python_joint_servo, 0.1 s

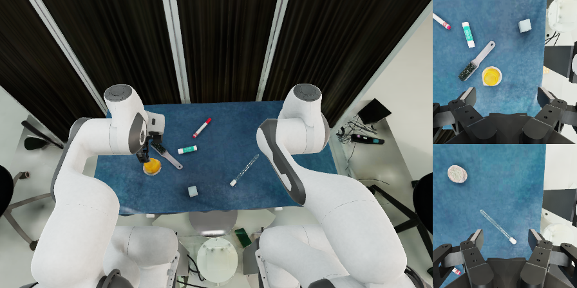R joints 2 -40 2 -153 0 115 45, 343 -231 324, 4 -2 -100, -100 -6 -4, 63. L joints 0 -41 1 -153 0 113 44, 336 252 324, 2 -1 -100, -100 -1 -2, 85. Camera -89 13 1160, 47 -1 -88, -1 -100 1
right.servo_j([0.029, -0.691, 0.032, -2.666, -0.001, 2.008, 0.787])
right.gripper.move(0.063)
left.servo_j([-0.008, -0.708, 0.014, -2.668, 0.006, 1.980, 0.773])
left.gripper.move(0.085)

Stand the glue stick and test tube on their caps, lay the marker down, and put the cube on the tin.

right.servo_j([0.109, -0.415, 0.084, -2.581, 0.026, 2.176, 0.747])
right.gripper.move(0.041)
